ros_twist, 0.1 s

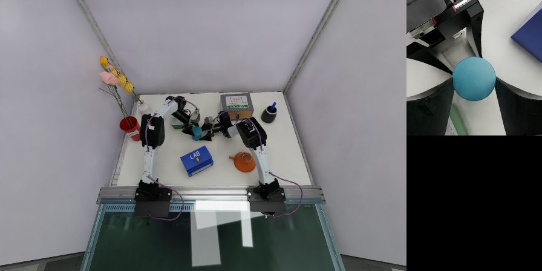R 374 55 19, -19 97 -11, -98 -20 -2, 59. L 375 79 75, -31 -74 -60, -93 36 4, 67. Camera -170 0 962, 50 3 -87, 0 -100 -3

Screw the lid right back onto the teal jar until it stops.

right_twist: {linear: {x: 0.004, y: 0.001, z: 0.001}, angular: {x: 0.00, y: 0.00, z: 0.00}}
right_gripper: {position: 0.052}
left_twist: {linear: {x: 0.006, y: 0.004, z: -0.003}, angular: {x: -0.02, y: 0.05, z: -0.17}}
left_gripper: {position: 0.056}
